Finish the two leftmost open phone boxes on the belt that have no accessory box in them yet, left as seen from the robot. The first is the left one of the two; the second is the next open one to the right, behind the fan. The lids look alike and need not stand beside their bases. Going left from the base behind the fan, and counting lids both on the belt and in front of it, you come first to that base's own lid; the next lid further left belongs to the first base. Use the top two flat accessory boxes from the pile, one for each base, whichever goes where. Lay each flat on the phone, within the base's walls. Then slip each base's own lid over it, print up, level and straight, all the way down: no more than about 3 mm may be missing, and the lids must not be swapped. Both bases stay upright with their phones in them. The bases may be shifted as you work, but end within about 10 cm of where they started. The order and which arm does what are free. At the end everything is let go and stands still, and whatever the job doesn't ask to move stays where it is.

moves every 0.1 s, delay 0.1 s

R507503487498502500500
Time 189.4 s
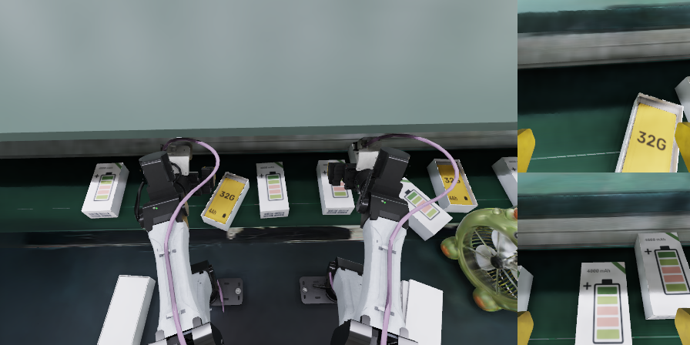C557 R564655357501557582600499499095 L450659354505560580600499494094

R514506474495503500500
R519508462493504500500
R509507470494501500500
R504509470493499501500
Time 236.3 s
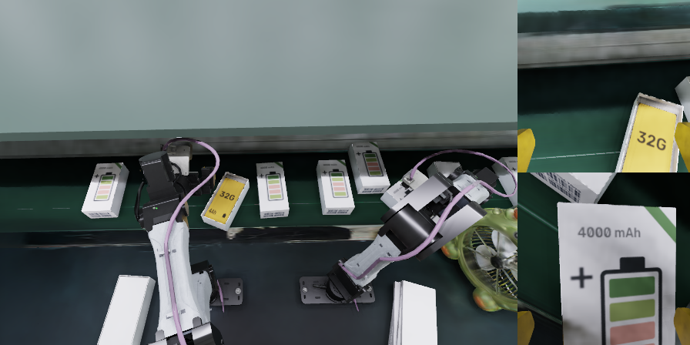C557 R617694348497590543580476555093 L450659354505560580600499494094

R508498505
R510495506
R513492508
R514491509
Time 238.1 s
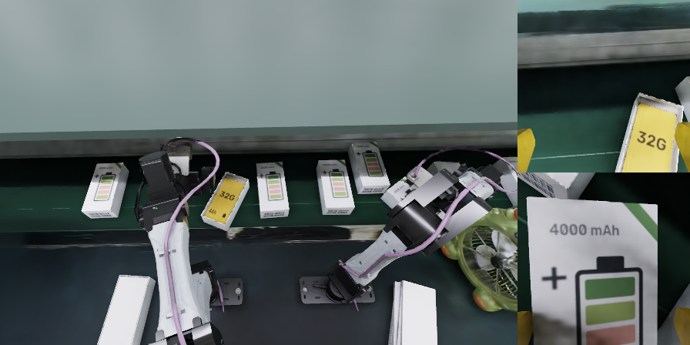C557 R621694351497590543580476555093 L450659354505560580600499494094

R497508497491501510500
R498508498492500510500
R500508500493500508500
R499507500495500506500
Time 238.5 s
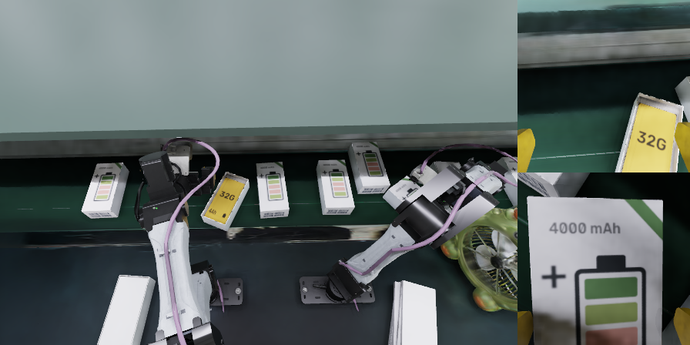C557 R623695352491592539582484556093 L450659354505560580600499494094

R497508499496500504500
R496510499497499503500
R496509499497499503500
R495510499497499503500
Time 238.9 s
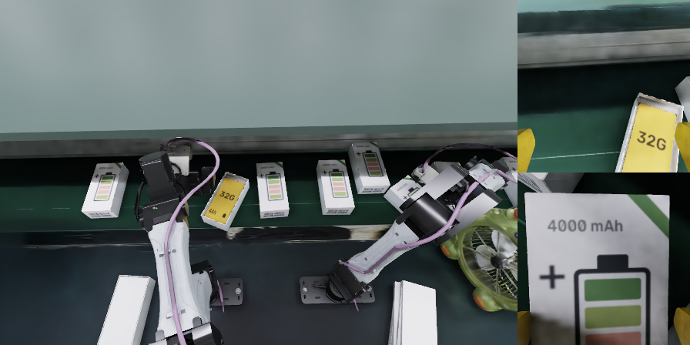C557 R624697352488592536582489556093 L450659354505560580600499494094

R495511498497499503500
R495509498497499503500
R495508498498499502500
R495506498
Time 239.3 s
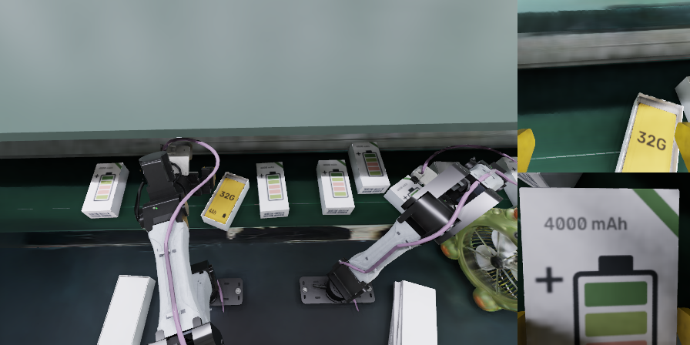C557 R624699352486593535582491556093 L450659354505560580600499494094

R496504498
R496504499
R495504499498499501460
R496504498498499501460
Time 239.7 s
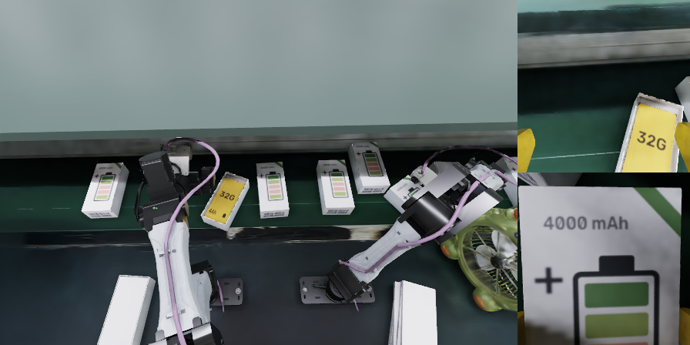C557 R624699352486593535582491556092 L450659354505560580600499494094

R496504498499500501460
R496504498499500501460
R496504498499500501460
R496504498
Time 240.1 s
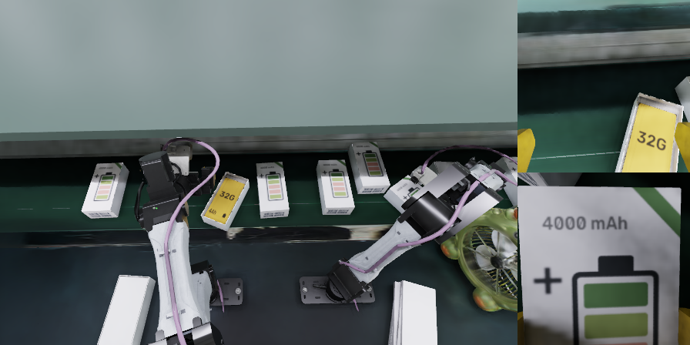C557 R624699352486593535582491556091 L450659354505560580600499494094

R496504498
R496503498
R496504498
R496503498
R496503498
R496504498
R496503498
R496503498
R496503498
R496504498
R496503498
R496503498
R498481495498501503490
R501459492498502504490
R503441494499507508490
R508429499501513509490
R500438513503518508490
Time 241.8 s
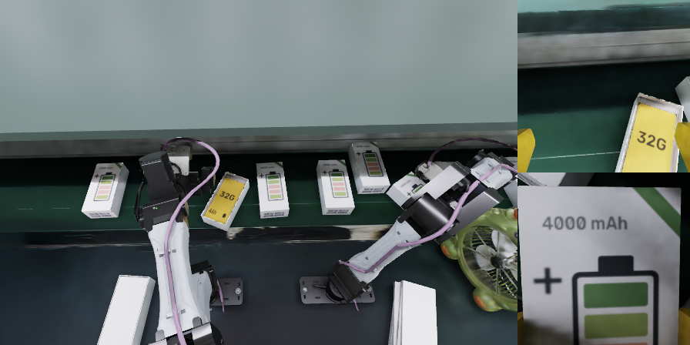C557 R625690352484593533583494555091 L450659354505560580600499494094

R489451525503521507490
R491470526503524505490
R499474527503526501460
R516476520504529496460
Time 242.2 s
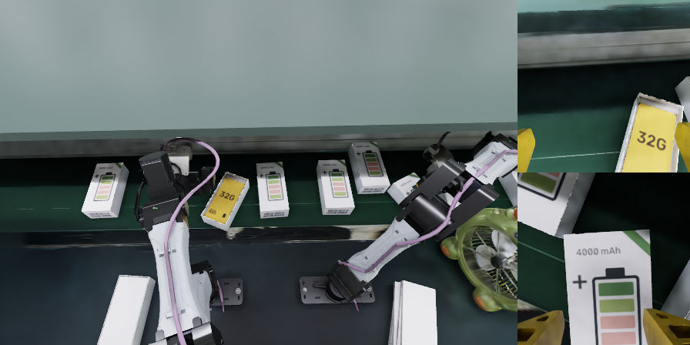C557 R625681357484593534591500542052 L450659354505560580600499494094

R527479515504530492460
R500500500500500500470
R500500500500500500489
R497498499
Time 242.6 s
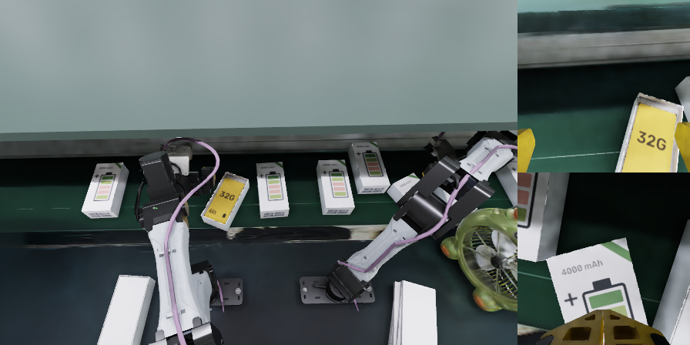C557 R626681362491594534597501524000 L450659354505560580600499494094

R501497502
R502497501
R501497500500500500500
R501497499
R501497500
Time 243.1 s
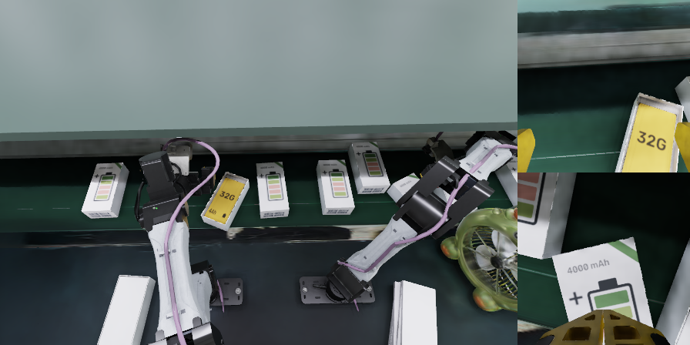C557 R625681362490594533597501526000 L450659354505560580600499494094

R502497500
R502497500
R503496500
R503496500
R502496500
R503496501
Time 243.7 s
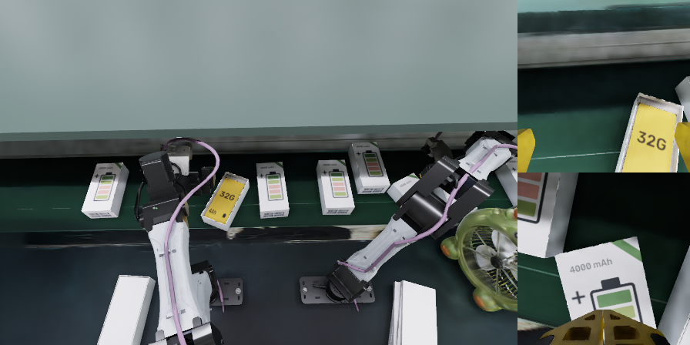C557 R625681361489594532597502526000 L450659354505560580600499494094

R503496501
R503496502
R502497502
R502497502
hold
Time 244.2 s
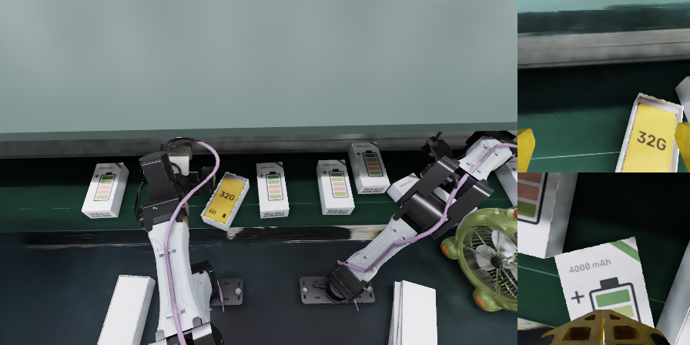C557 R625681362490594532597502526000 L450659354505560580600499494094

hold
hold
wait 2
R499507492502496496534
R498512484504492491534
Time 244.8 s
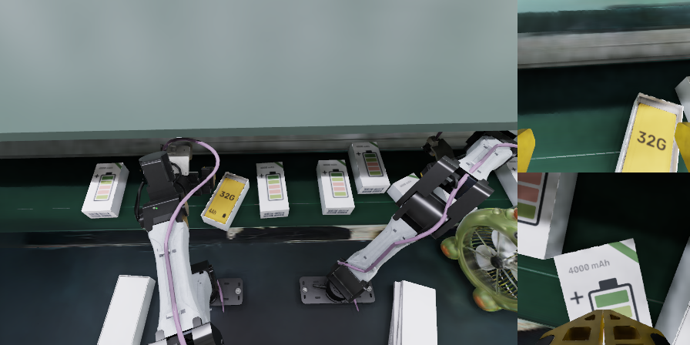C557 R625681362490594533596501526006 L450659354505560580600499494094

R495517477505488487540
R497509477509486483535
R504503485511486479540
R508503489512487479532
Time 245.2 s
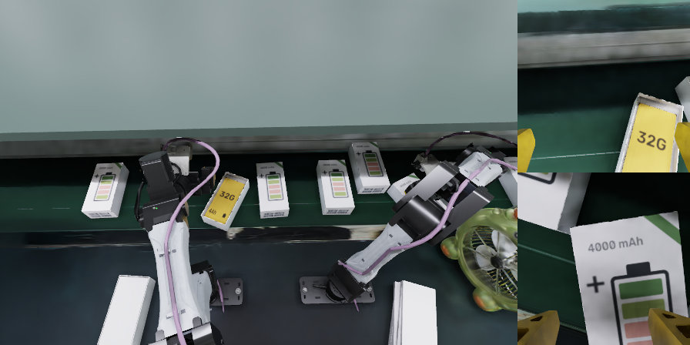C557 R620689354489594532594500534059 L450659354505560580600499494094

R511506497510490482520
R512507502508493486508
R514505507507496488500
R514504507507498489500
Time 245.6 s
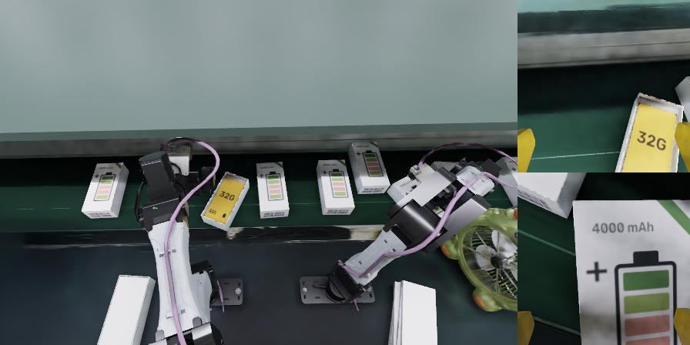C557 R621693351498592539589484543093 L450659354505560580600499494094

R511506505505499492500
R509508503503499495500
R506505502502500496500
R506507501
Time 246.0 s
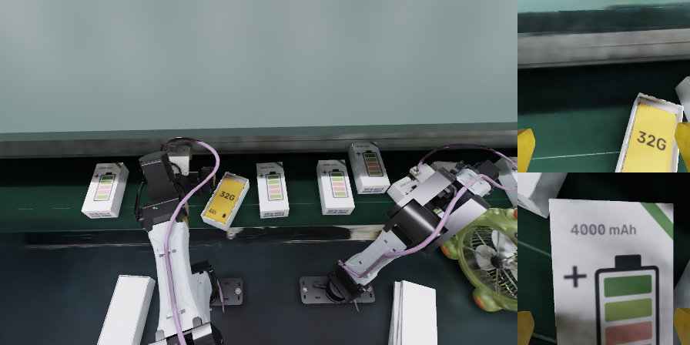C557 R624694353504590543587476543093 L450659354505560580600499494094

R506507501500500499500
R505507500
R507505501
R511499503
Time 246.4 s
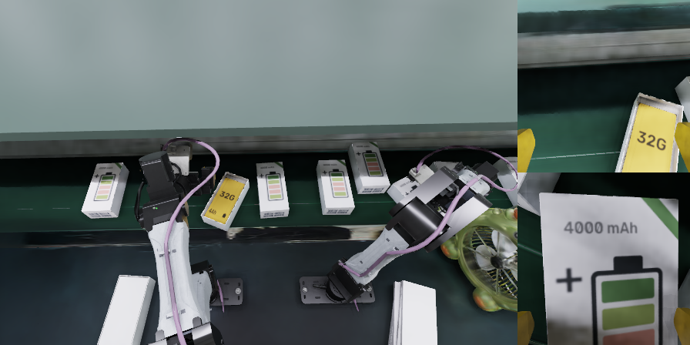C557 R624697353503591542587477543093 L450659354505560580600499494094

R512497504
R509498503
R504499500
R503499499
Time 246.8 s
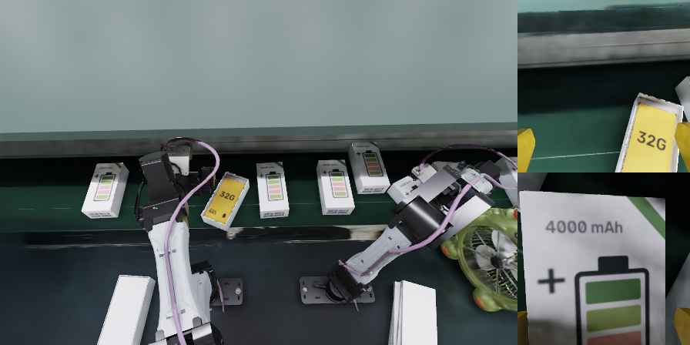C557 R627696354504590543587476543093 L450659354505560580600499494094

R503499499
R503499499
R502499500
R502499500
R502499500
R502499500
R502499500
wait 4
R499501499498500504500
R496503498496500508500
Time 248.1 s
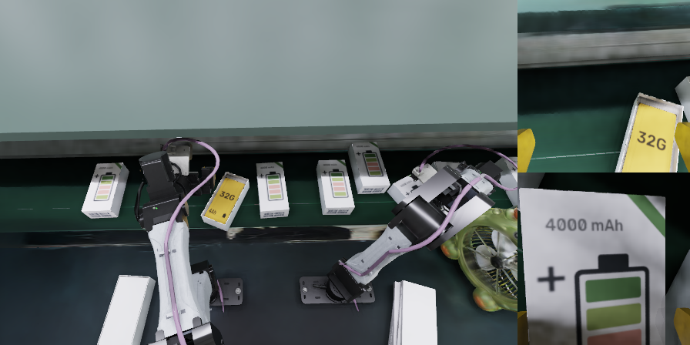C557 R627696354504590543587476543093 L450659354505560580600499494094

R497504498494500510500
R496507498494500512500
R495508498494500512500
R497509499495500511500
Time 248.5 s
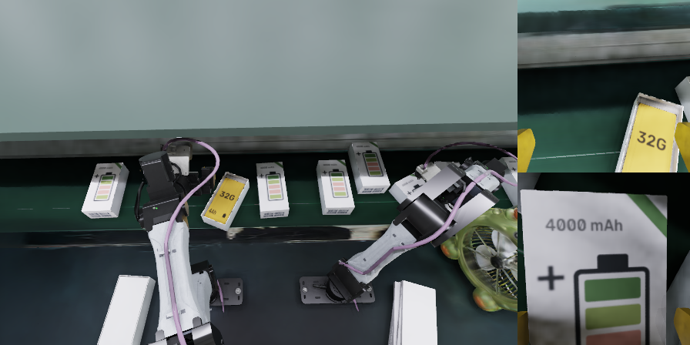C557 R629697355499592540588483544093 L450659354505560580600499494094

R497507499496500508500
R497509499497500506500
R496510498498500505500
R497510498498500505500
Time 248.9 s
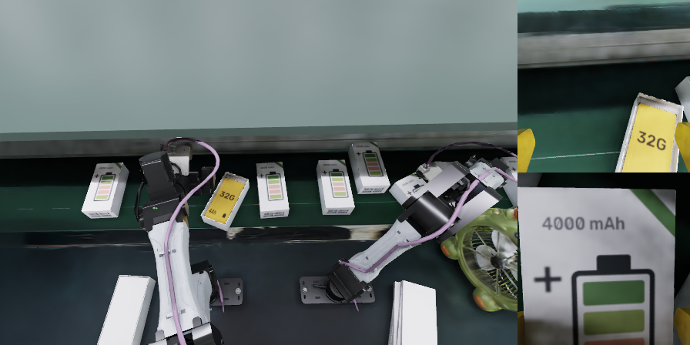C557 R629698355493593537589489544093 L450659354505560580600499494094

R496508499498500504500
R496505500499500504500
R496503500499500503500
R497502500
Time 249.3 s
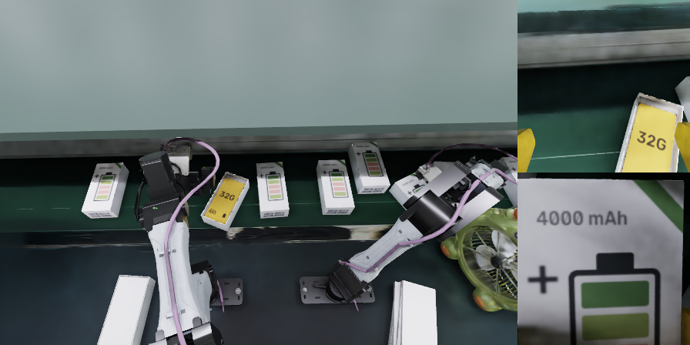C557 R630700355492593536589491544093 L450659354505560580600499494094

R497503500499500503460
R497502500499500503460
R497502500500500502460
R497503500500500502460
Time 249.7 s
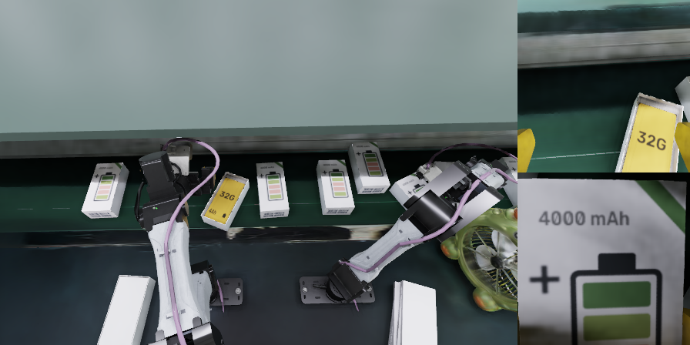C557 R630700355491593536589492544091 L450659354505560580600499494094

R497503500500500501460
R497503500
R497503500
R497503500
R497503500
R497502499
R497503499
R497502499
R497502499
R497503499
R497502499
R497502499
R497502498
R498502498
R495485497499500502490
R493468496
R493450498498504502490
R496433501497507500490
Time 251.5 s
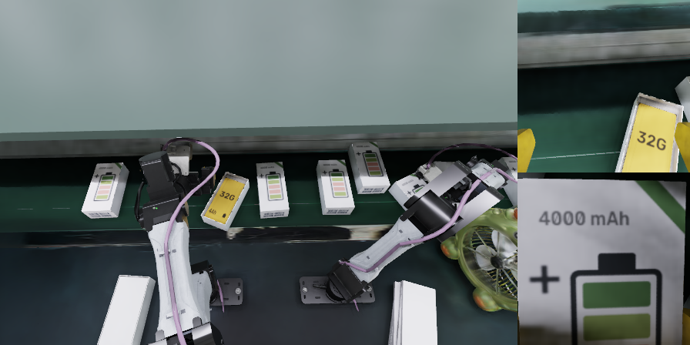C557 R628699354488593535590495544091 L450659354505560580600499494094

R507431515499514497490
R512436525499519496490
R513453523500523496490
R513470516499527496490
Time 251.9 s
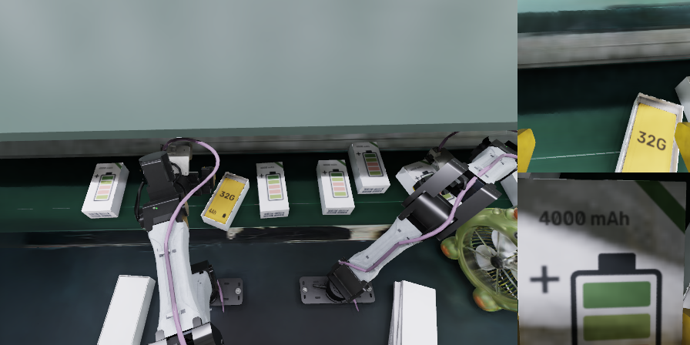C557 R630686359490593536593496536091 L450659354505560580600499494094

R513485506498526497490
R516488503499523495490
R518487503500520494490
R519486504501519493490
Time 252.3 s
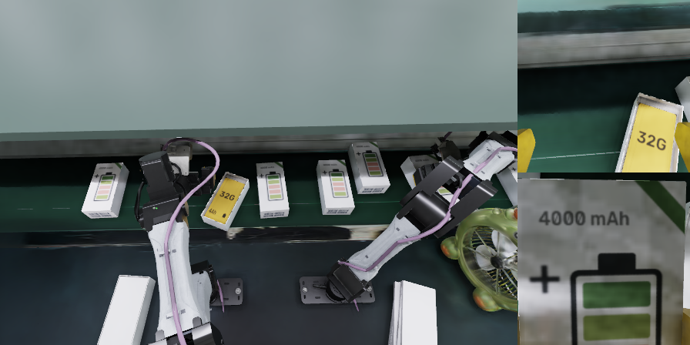C557 R633684363496594535599499512091 L450659354505560580600499494094

R522485505501515492490
R523486505501511492490
R524487505501508492490
R524488505501507492490
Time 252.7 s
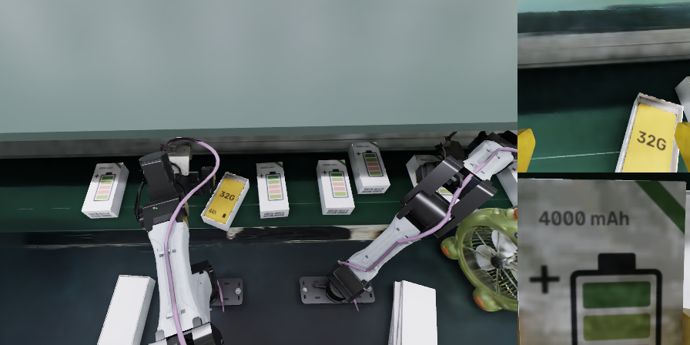C557 R636684363501594535600499500091 L450659354505560580600499494094

R525487505501506492490
R524485504501505492490
R524484505502504491490
R524485504501504491490
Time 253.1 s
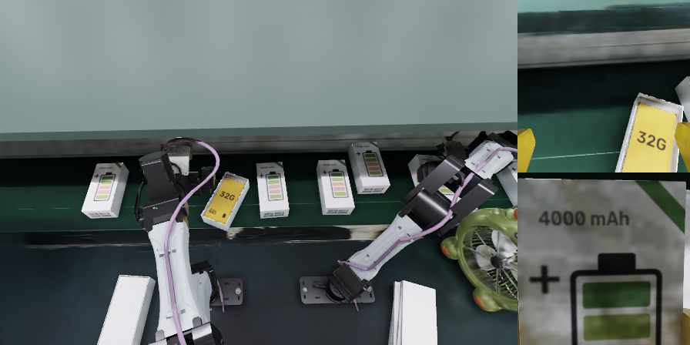C557 R638686365502594535600499497091 L450659354505560580600499494094

R522485502501504492490
R522484502501504492490
R521485501501503491490
R521485501501503491490
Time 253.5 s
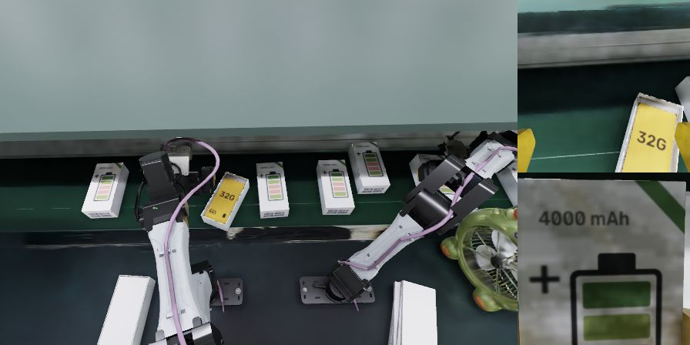C557 R639686365502594535600500496091 L450659354505560580600499494094

R521485501501503491490
R521485501501503491490
R520485501501502491490
R517487500501502492490
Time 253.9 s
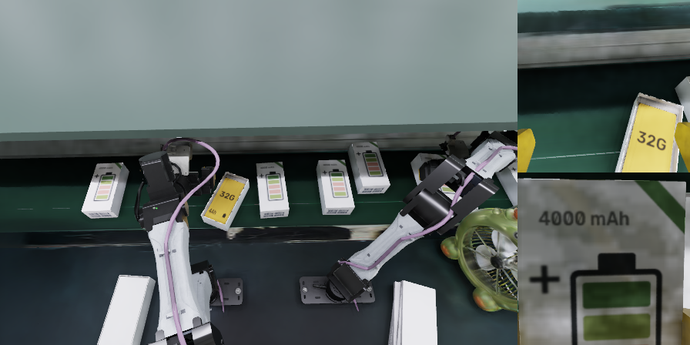C557 R642685365505594535600497494091 L450659354505560580600499494094

R505493500501501496490
R495499501
R492500501
R492500499
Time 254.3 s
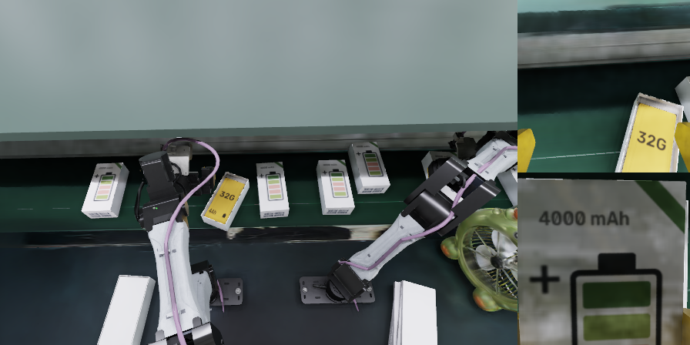C557 R647682365512593535599490492091 L450659354505560580600499494094

R493500499
R494498499
R495496500
R496495501
